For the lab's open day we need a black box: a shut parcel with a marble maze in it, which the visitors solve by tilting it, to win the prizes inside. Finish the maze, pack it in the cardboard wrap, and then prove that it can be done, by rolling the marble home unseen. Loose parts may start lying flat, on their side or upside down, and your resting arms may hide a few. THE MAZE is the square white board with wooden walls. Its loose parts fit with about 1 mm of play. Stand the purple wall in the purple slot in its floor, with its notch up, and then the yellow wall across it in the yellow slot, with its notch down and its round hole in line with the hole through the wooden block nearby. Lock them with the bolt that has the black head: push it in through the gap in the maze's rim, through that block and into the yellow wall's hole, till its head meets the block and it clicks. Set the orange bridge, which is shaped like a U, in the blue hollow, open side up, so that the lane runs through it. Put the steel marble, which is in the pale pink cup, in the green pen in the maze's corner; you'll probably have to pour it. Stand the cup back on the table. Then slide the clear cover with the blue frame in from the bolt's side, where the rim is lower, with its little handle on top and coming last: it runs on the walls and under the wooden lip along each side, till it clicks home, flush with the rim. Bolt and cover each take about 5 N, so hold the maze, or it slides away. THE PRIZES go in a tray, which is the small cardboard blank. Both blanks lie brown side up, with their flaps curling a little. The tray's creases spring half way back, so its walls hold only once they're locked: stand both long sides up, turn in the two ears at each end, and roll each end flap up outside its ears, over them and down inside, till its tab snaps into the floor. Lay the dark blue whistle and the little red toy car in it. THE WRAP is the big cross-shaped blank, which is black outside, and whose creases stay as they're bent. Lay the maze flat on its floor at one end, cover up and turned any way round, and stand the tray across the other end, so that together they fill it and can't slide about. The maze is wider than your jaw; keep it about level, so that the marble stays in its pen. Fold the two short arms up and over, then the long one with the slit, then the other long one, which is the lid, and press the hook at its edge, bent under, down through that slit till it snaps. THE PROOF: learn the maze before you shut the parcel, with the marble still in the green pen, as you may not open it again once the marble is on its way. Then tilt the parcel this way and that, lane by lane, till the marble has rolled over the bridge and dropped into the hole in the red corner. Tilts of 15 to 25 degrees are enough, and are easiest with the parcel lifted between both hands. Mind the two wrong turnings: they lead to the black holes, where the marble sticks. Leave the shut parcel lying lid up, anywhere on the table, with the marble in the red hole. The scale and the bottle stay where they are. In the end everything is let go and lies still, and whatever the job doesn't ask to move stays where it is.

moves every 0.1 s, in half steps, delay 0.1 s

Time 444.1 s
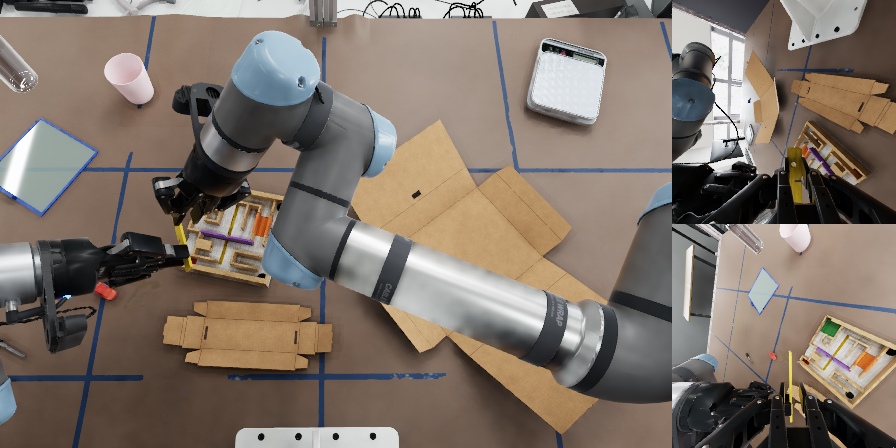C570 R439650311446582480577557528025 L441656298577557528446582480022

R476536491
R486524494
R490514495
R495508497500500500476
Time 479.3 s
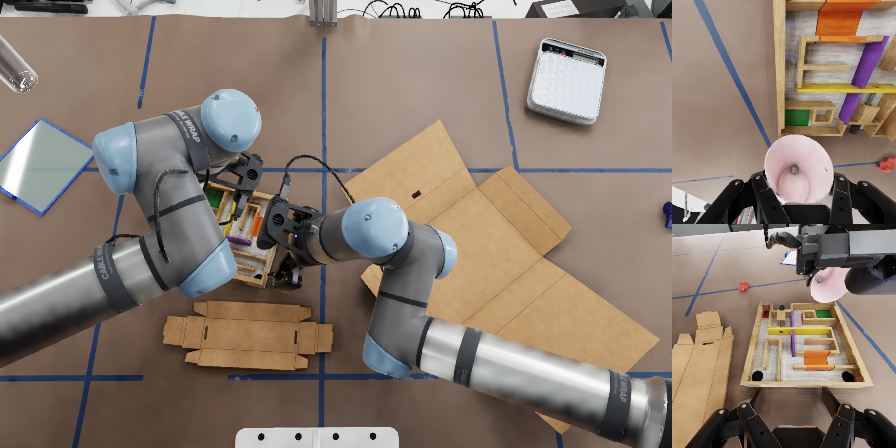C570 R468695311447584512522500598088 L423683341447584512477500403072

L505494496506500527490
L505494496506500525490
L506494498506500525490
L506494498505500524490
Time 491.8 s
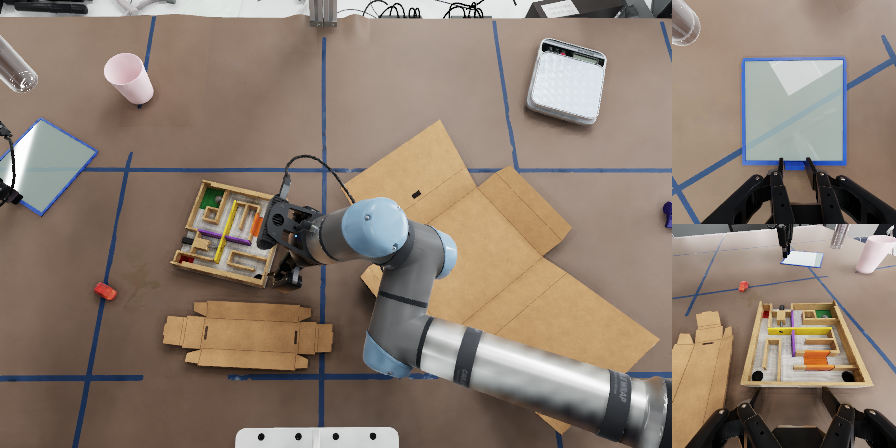C570 R468695311447584512522500598088 L338695340500600500586500448033

L500500500500500500472
L500500500500500500472
L500500500500500500472
hold
L500456500
L502412499
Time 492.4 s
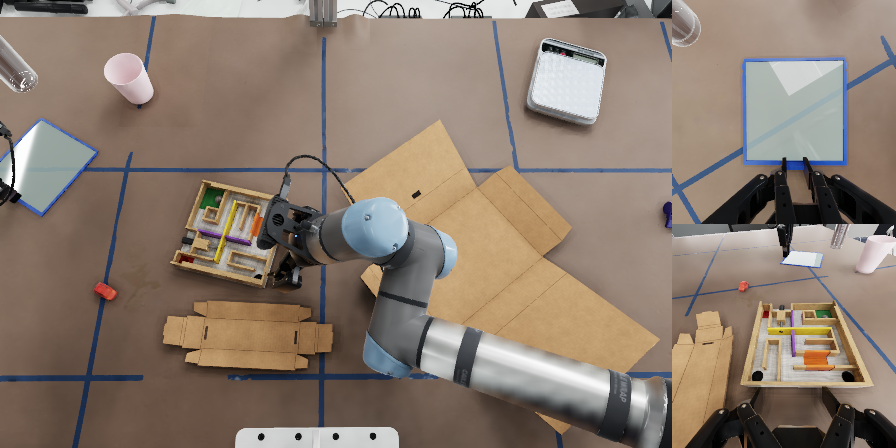C570 R468695311447584512522500598088 L338695340500600500586500448028

L522396497500518500490
L542396495500534500490
L575424491500558500490
L601450488500578500490
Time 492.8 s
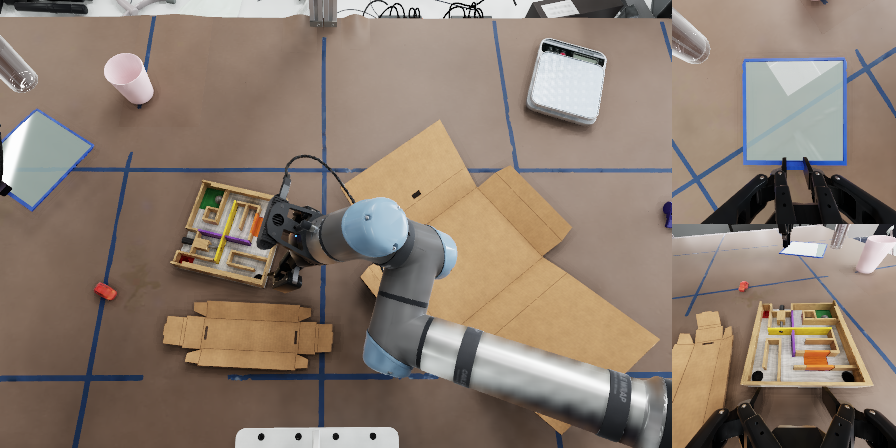C570 R468695311447584512522500598088 L340685340500600500582500443028

L619470486500592500490
L633484484500600500490
L640490484500606500490
L641494483500606500490
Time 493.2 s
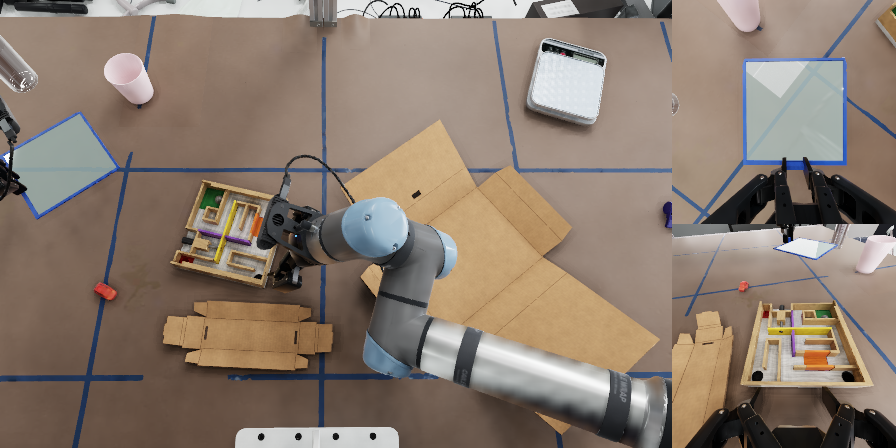C570 R468695311447584512522500598088 L354680338500600500557500418028

L641494483500608500490
L641496483500608500490
L638498485500604500490
L633502484502600499490
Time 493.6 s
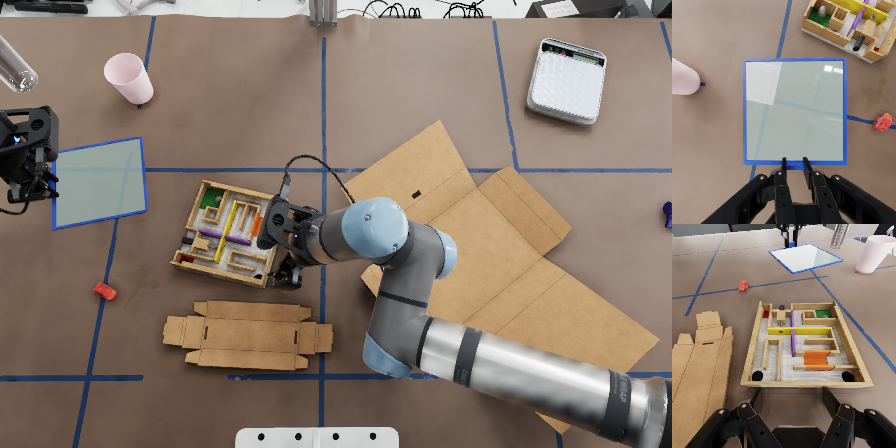C570 R468695311447584512522500598088 L370680336500600500515500401028

L599524488502574499490
L567546492502550499490
L539542496500528500490
L518534498500514500490
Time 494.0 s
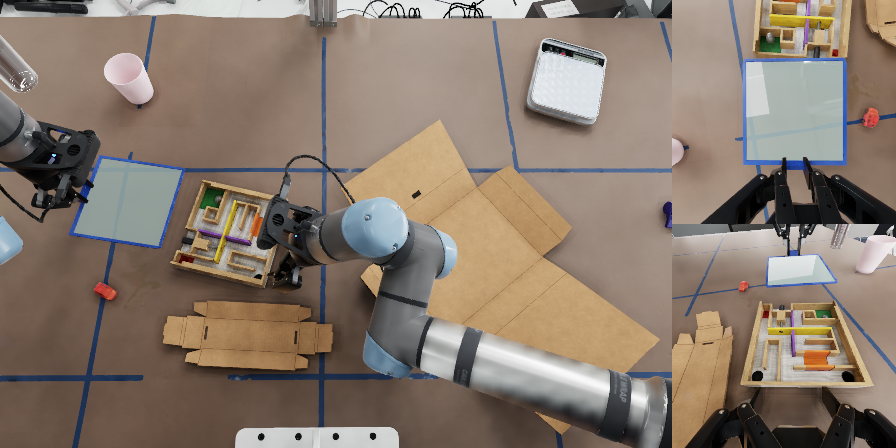C570 R468695311447584512522500598088 L383682335500600500482500402028

L508520500500508500490
L504510501
L502506499
hold
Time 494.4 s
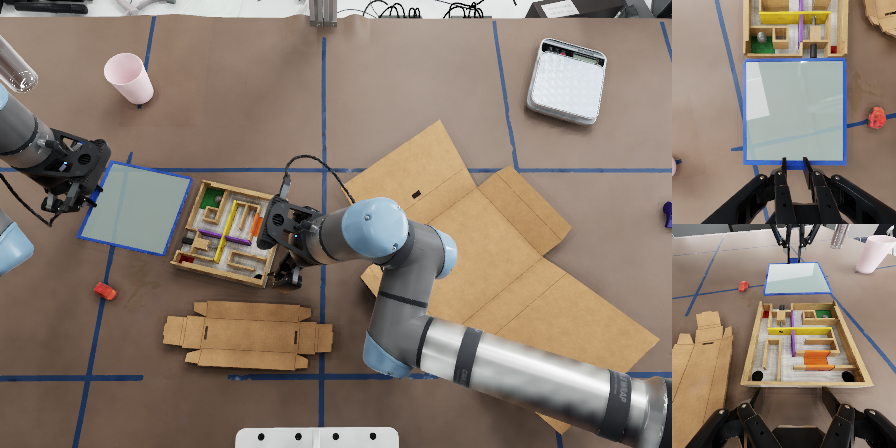C570 R468695311447584512522500598088 L385685334500600500477500403028

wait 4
L502502499
L506508500
L510512499497500499490
L513514500
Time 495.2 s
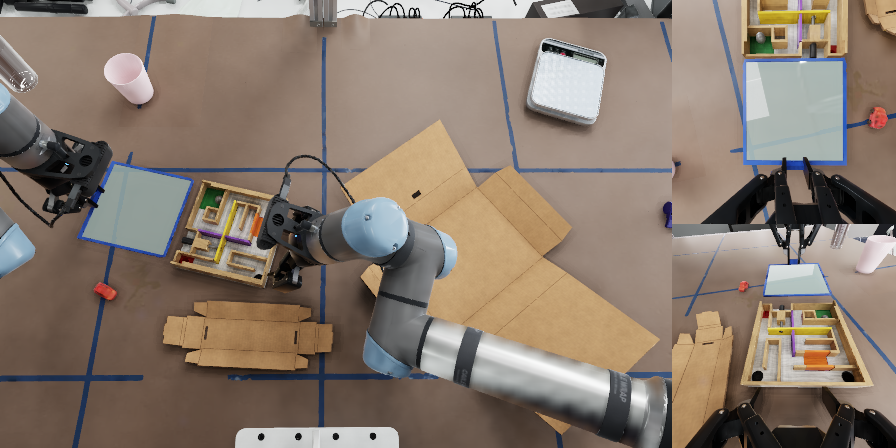C570 R468695311447584512522500598088 L385686334500600500477500403028

L516512499
L520508496
L524504495
L525502494
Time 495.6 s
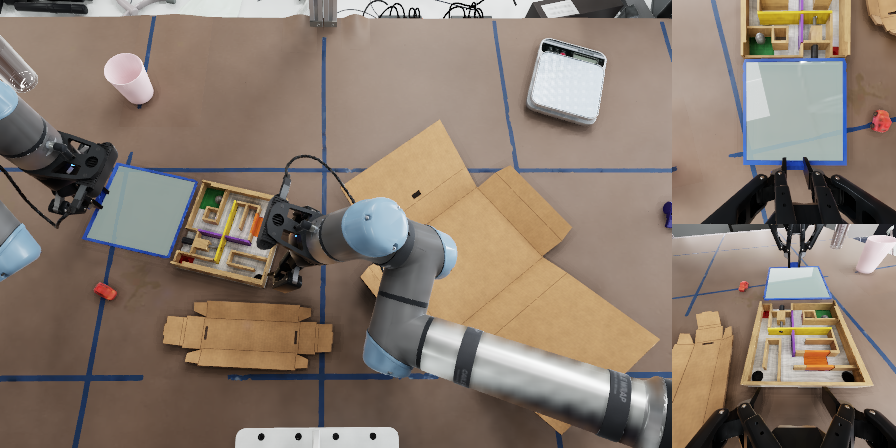C570 R468695311447584512522500598088 L387687334500600499477499403028

L522502495
L518502497
L514502498
L511502496501500502490
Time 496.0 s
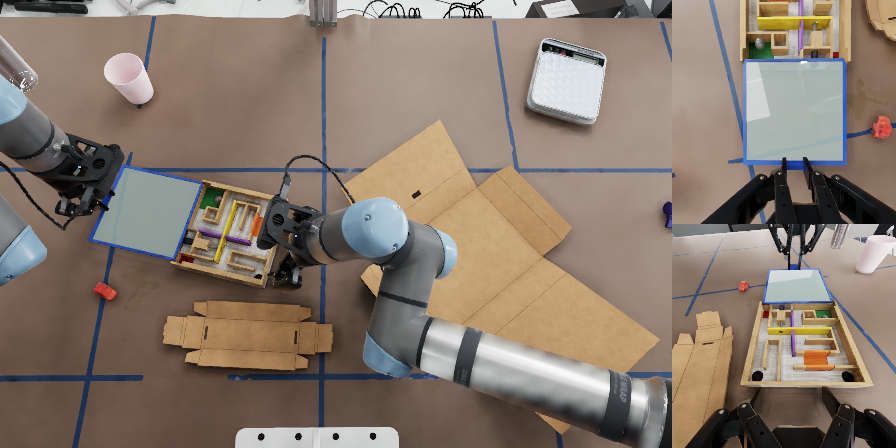C570 R468695311447584512522500598088 L389688334501600499477499403028

L513500496
L517500495
L522498495
L524498495
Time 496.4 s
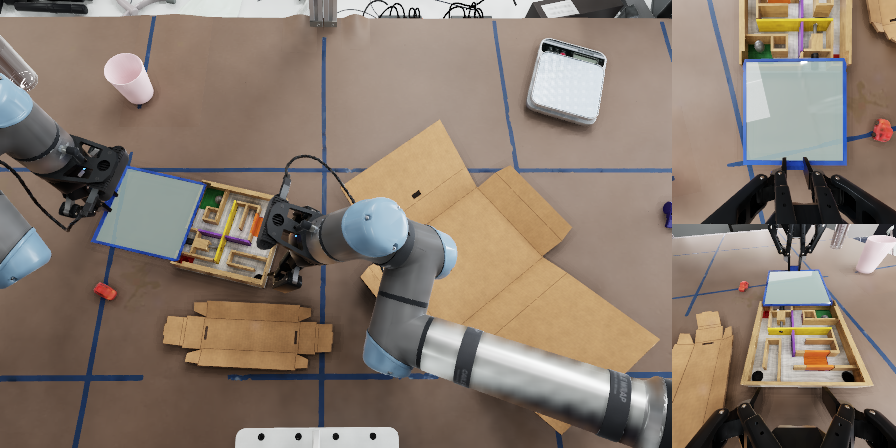C570 R468695311447584512522500598088 L391688333500600499477499403028

L524498495
L525498494
L520500496
L514500498
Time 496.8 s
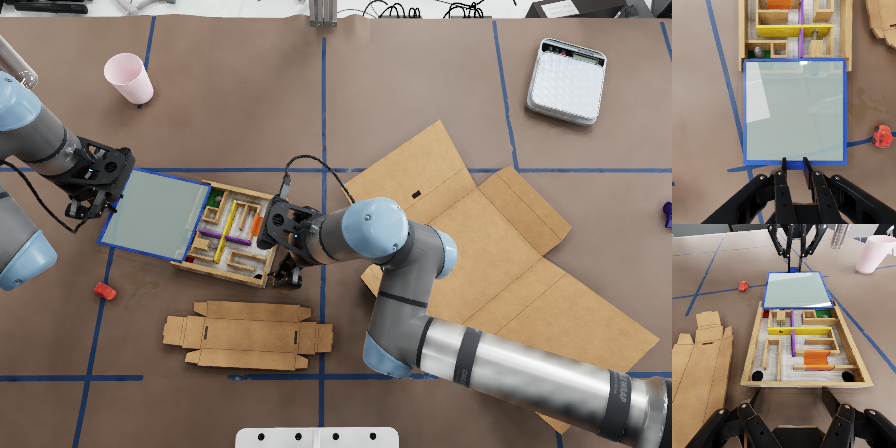C570 R468695311447584512522500598088 L394688333500600499477499403028

L508500500
L506498498
hold
L520498496
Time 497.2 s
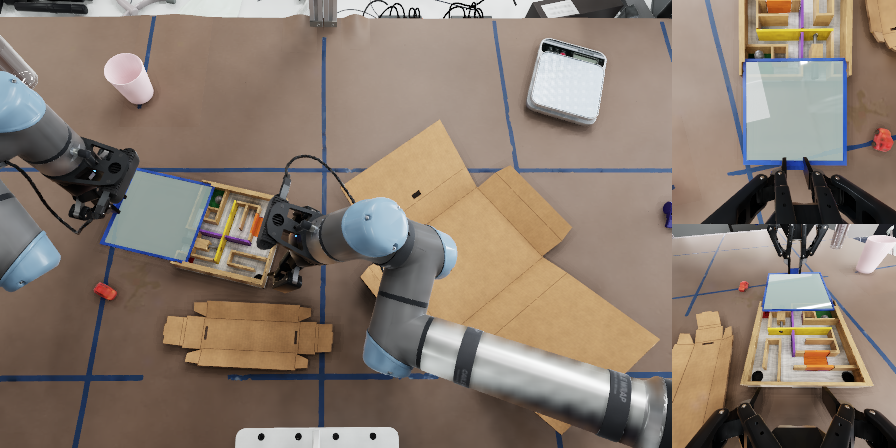C570 R468695311447584512522500598088 L395688332500600499477499403028

L535498491
L551500488
L560500485
L572500484499500498490
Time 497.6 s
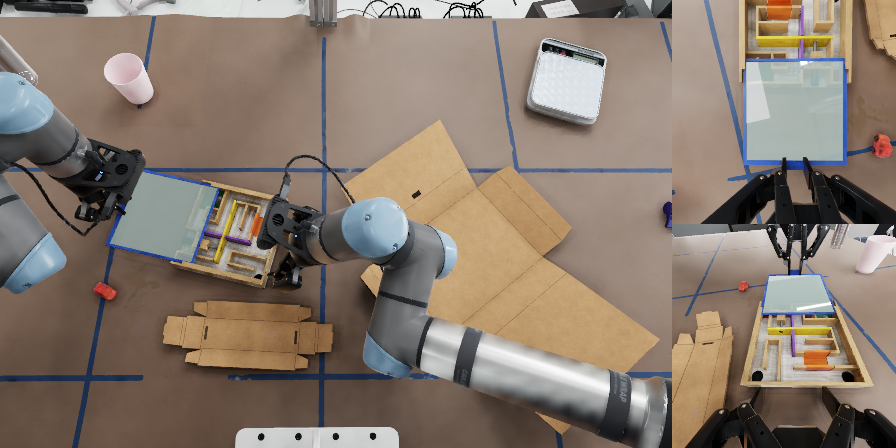C570 R468695311447584512522500598088 L398688331500600499477499403028

L580500481
L588500479
L593500477
L595498477
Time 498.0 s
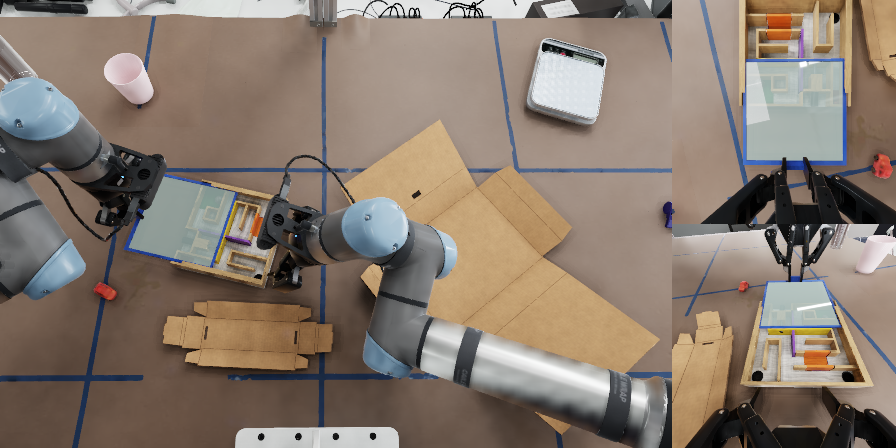C570 R468695311447584512522500598088 L408688329500600499477499403028

L598498478
L588498479
L578500482
L565500486
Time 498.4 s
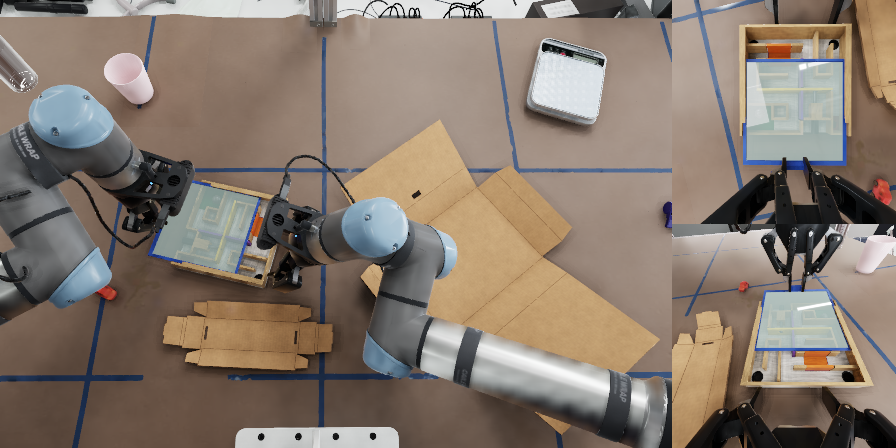C570 R468695311447584512522500598088 L419688327500600499477499403028

L555500487
L543500491
L533500492
L525502494
